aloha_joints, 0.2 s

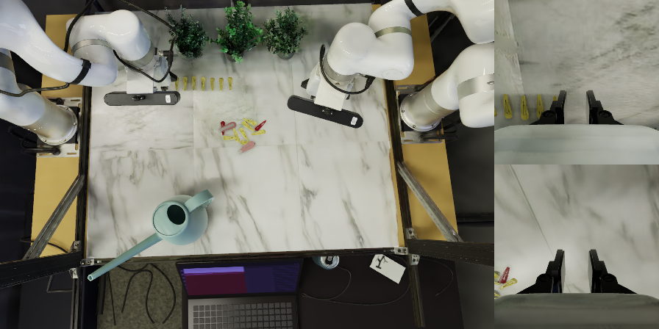R joints -2 -22 -21 1 41 -75, 18 -222 104, 0 1 -100, -32 -95 -1, 25. L joints 15 -14 -23 -1 36 107, 84 226 70, 0 1 -100, 2 100 1, 22. Camera -310 -8 967, 17 -1 -98, -4 -100 0
[0.266, -0.245, -0.394, -0.010, 0.625, 1.864, 0.25, -0.037, -0.378, -0.362, 0.015, 0.714, -1.308, 0.28]

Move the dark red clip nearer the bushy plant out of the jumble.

[0.202, -0.595, -0.242, 0.004, 0.817, 1.783, 0.27, 0.002, -0.114, -0.541, 0.010, 0.641, -1.072, 0.27]
